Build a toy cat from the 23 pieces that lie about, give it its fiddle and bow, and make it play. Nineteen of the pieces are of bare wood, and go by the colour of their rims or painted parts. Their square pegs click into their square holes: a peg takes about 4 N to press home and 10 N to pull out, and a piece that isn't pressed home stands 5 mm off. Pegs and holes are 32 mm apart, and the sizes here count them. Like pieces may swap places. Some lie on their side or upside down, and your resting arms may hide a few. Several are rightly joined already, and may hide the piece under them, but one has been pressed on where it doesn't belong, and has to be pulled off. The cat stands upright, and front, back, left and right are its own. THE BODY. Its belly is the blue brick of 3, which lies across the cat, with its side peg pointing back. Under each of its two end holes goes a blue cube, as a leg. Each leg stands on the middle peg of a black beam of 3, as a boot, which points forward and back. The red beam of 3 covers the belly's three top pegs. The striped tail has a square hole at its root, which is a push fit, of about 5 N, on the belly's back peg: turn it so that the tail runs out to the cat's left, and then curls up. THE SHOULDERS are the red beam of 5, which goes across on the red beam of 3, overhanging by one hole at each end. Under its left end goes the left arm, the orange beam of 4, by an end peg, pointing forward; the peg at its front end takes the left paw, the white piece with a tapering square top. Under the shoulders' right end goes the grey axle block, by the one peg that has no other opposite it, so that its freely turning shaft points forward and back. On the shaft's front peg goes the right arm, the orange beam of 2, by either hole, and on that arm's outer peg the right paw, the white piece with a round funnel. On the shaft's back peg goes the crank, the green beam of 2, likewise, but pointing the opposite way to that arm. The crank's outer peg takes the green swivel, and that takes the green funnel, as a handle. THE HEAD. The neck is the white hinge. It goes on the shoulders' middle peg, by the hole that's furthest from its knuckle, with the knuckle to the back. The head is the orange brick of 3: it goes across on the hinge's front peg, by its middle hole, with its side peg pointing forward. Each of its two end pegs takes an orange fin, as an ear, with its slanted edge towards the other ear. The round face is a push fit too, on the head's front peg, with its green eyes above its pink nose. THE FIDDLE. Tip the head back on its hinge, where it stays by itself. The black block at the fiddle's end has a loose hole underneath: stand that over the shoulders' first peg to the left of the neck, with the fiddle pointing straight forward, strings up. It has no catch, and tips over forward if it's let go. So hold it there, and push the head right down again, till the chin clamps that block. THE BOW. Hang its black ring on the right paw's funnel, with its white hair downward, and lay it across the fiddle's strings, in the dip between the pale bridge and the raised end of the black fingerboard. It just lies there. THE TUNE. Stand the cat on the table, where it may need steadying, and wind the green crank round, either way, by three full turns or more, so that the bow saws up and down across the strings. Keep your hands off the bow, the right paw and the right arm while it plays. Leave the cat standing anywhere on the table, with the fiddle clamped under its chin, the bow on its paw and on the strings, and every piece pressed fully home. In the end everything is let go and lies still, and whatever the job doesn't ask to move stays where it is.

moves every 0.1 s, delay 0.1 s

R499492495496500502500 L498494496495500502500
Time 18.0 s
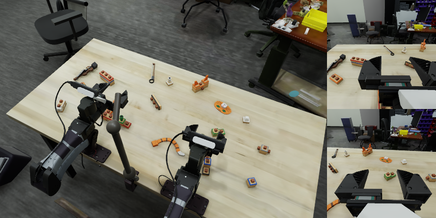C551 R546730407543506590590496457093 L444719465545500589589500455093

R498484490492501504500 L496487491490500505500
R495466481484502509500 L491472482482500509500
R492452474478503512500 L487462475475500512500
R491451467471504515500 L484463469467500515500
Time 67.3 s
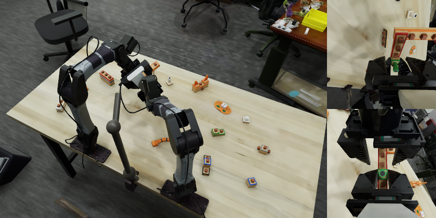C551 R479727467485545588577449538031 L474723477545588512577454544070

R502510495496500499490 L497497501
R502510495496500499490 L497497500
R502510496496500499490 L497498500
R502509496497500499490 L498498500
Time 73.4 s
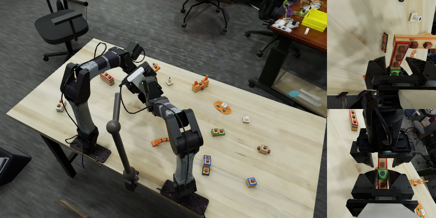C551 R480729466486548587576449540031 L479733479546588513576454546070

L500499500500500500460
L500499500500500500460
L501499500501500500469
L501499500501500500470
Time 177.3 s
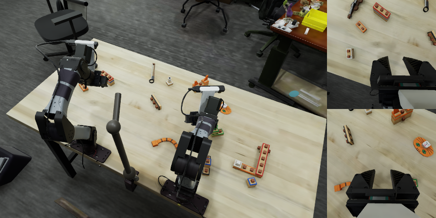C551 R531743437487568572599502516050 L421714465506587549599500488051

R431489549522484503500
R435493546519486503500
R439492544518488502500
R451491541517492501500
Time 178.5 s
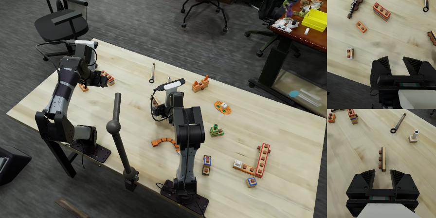C551 R494754460464553577590500543050 L421714465506587549599500488051

R500483513509501500500
R501482512508501500500
R501483510508501500500
R501483510507501500500
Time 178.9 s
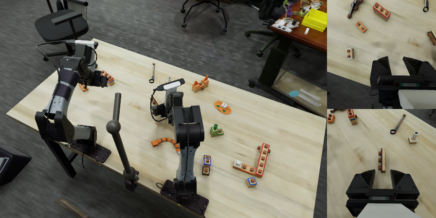C551 R494754461464552577591499543050 L421714465506587549599500488051

R501485509507501500500
R501485509507501500500
R501485509507501500500
R501485509507501500500
R501485508506501500500
R501487507505501500500
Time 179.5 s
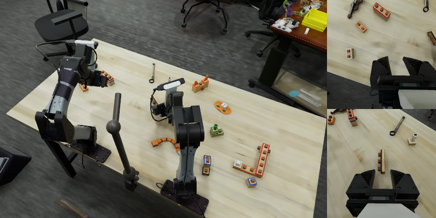C551 R494753462465551578591498542050 L421714465506587549599500488051

R500490505504500500500
R500491504503500500500
R500492503503500500500
R500492503
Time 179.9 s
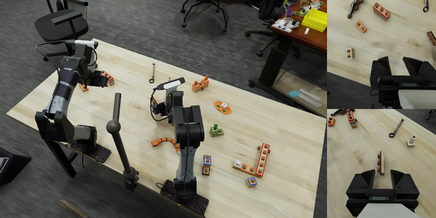C551 R494752463465550579591497542050 L421714465506587549599500488051

R500493503
R500493503
R500493503
R500493503
R500493503
R500494502
R500495502
R500496501
R500496501
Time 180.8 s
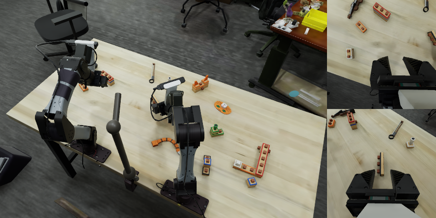C551 R494751463465548580591497542050 L421714465506587549599500488051

R500497501
R497502505501500501500
R494507509500499502500
R491513512
R491516512
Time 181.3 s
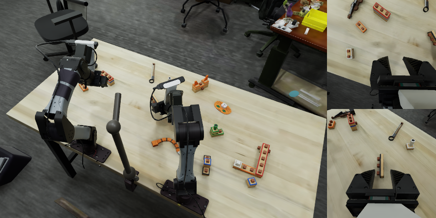C551 R493752465464547580591497542050 L421714465506587549599500488051

R491515510499498502500
R493512510
R494510509
R494510508
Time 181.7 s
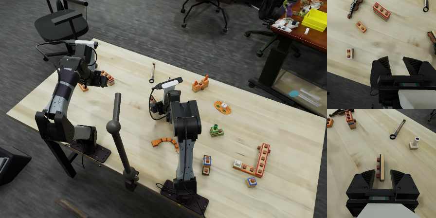C551 R491757469463548580590498543050 L421714465506587549599500488051

R494509506
R495508505
R497505502
R498503501
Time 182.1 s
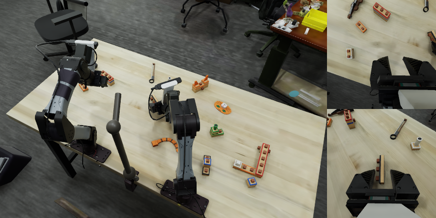C551 R490760471463548580590498543050 L421714465506587549599500488051

R498502500
R499503499
R499504499
R499504498
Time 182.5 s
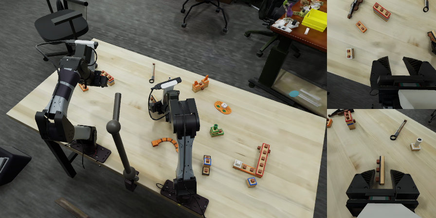C551 R490759472463547580590498543050 L421714465506587549599500488051

R499504498
R499504498
R499505498
R499505498
R499504498
R499505498
R499504498
R499505498
R499505498
R499505498
R499505498
R499504498
R499504498
R499503498
R499503498
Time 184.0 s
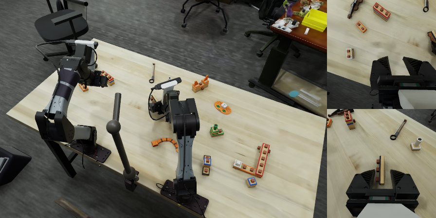C551 R490760472463547580590499543050 L421714465506587549599500488051

R499503498
R499503498
R499503498
R499503498
R499502498499500500460
R499502498499500500460
R499501499500500500468
R500501499499500500485
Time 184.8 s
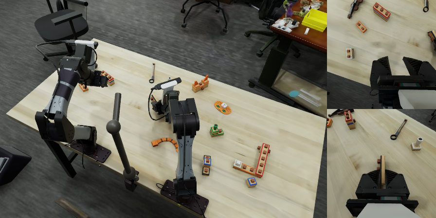C551 R489760472462547580590499543015 L421714465506587549599500488051

R500502499499500500486
R500502499499500500486
hold
hold
R500502499
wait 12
R500491499 L506500501500505500500
R500481499 L511501501500510501500
R503464492496499503490 L522502502501521503500
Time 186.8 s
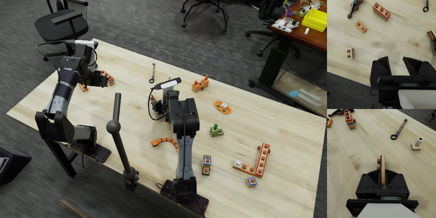C551 R489760472462548579590499543015 L421714465507587549599500487051

R506447485493498506490 L531502503503530504500
R513435471485496514490 L541503503505539505500
R519430461479496521490 L545504503507543505500
R522444455474498523490 L548506500509546505500
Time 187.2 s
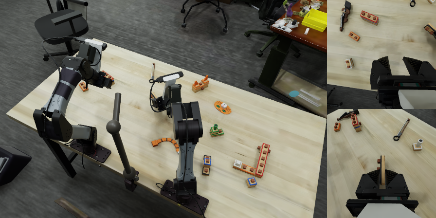C551 R491747467457553573589510545015 L430714465516586548592504461051

R516461450469498523490 L548507498510548505500
R506477452469497521490 L548505496513548505500
R502481455471498519490 L549504495515549504500
R500482463478499515490 L549504493518548504507
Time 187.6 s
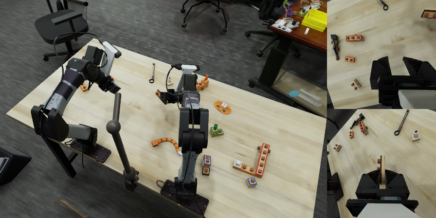C551 R498733458446560560584538537015 L444716463533584544566513426051

R501481471484500512490 L548502491520548503507
R501481479490500509490 L548501490522547502507
R501481484494500507490 L548498489524546501500
R501482490498500505490 L548497488527545500505
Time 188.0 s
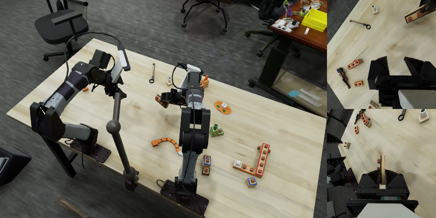C551 R498731451440564548580553528015 L457719459548579538526529408060

R501483493500500504490 L549496487528545500500
R501482496502500503490 L548496487529542499500
R501482498504500503490 L548496487529540499500
R502482499505500502490 L545498487527535499500
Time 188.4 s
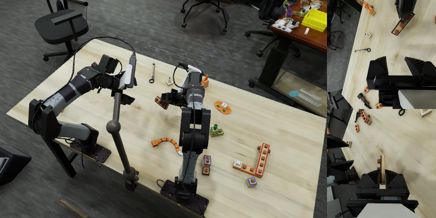C551 R498731449439565545579556525015 L470720453561572533487551415064

R502482500505499502490 L542498488525530499500
R502482500505499502490 L537501492521523498500
R502482500505499502490 L532504496517518499500
R502483500505499501490 L524507502512511499500
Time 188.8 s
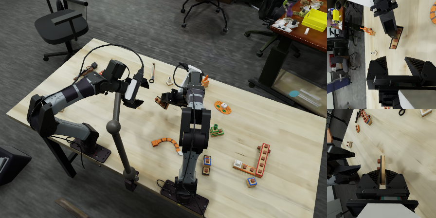C551 R498731449439565545578557524015 L482722448571564528463568437064

R502483499505499501490 L520507505508506499500
R502483500505500501490 L515507506505503499500
R502483500505500501490 L512506504504502499500
R502483500505500501490 L508505503503501499500
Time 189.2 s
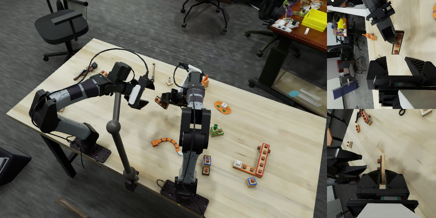C551 R498731449439565545578557524015 L487724449573563528461572442064

R502483500505499501490 L505504501
R502483500505499501490 L504503500
R502483500505499501490 L503504499
R502484500505499501490 L502505499
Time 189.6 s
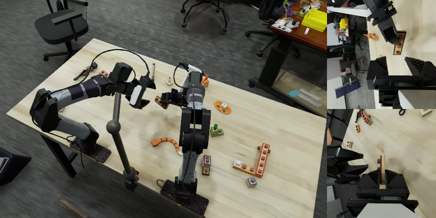C551 R498731449439565545578557524015 L487724450573561529461573444064

R502484500505499501490 L502505498
R501485500505499501490 L502505498
R501486499505499501490 L502505498
R501486499505499501490 L502505498
R501486500505499501490 L502505498
R501486500505499500490 L502505498
R501487499505499500490 L502505498
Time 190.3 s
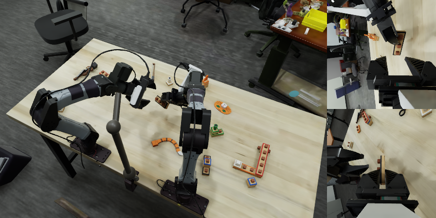C551 R498730449438564545578558524015 L488724450573561529461573444064

R501487499505499500490 L501503499
R501487500505499500490
R501487500505499500490
R501487500505499500490
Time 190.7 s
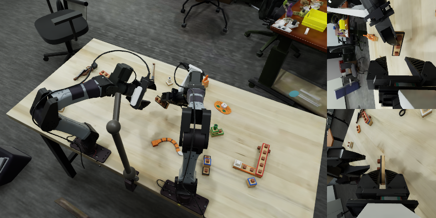C551 R498730449438564545578558524015 L488725450573562529461573444064

R501487500505499500490
R501487500505499500490
R501488500505499500490
R500491500503500501490
R500495500
hold
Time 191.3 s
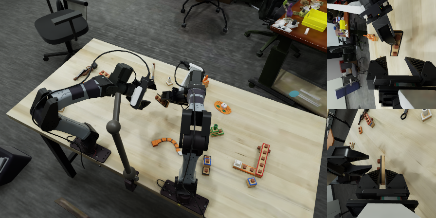C551 R499727449438563547578557527015 L488725450573562529461573444064

hold
hold
L505506502500501500500
L510511504501501499500
L513515506
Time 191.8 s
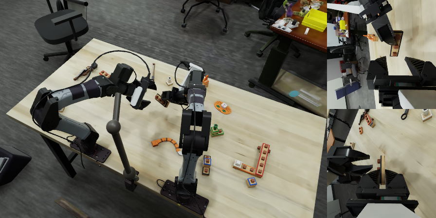C551 R499727449438562547578557527015 L489727450573562528460573444064

L515513506502501498500
L516507508503501497500
L516504509503500497500
L514502508502500497500
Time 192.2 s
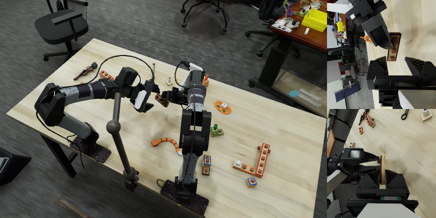C551 R499727449438562547577557527015 L492732451573562527459573445064

L513502507502499497500
L510502506
L509502505
L506500505
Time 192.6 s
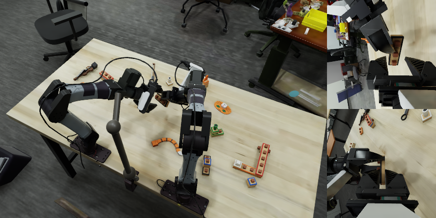C551 R499727449438562547577557527015 L496734452574561528459574447064

L504498504
L502497502
L501498501
L501498501
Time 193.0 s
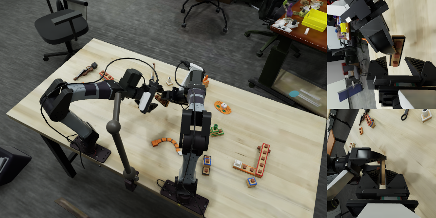C551 R499727449438562548577557527015 L497734453575560528460575448064

L501498501
hold
hold
hold
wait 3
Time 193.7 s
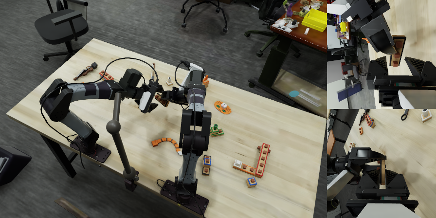C551 R499727449438562548577557527015 L497734453575560529461575446064

L501499501500500500460
L500499501500500500460
L500499501500500500460
L499501499499500501470
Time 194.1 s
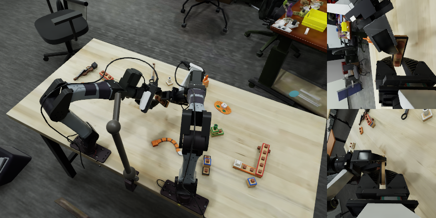C551 R498727449437562547577558527015 L497734454575559529462575447031

L499501499499500501471
L499501499499500501471
hold
hold
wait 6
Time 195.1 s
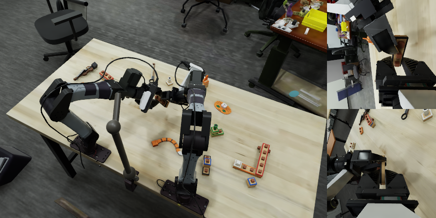C551 R498727449437562547577558527015 L497734454575559529461575446031

hold
hold
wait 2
R500501501501500499518
R501501501501500499518
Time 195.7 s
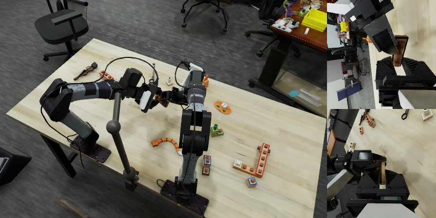C551 R498727449437562547577558527016 L497734453575560529461575446031

R501501501501500499515
R500503498 L502497502
R500504497 L503495503502501498490
R500505496 L503495502502501498490
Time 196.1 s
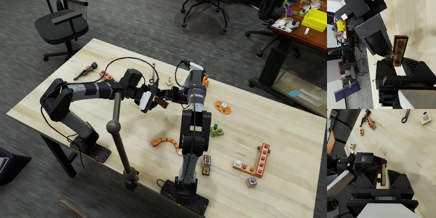C551 R499726450438561549577557528031 L496735453573562528460573444031

R506500492497500500500 L503494502502501498490
R512495488496501500500 L503494502502501497490
R523485479492505501500 L503494503502501497490
R529476471488508503500 L503494502502501497490
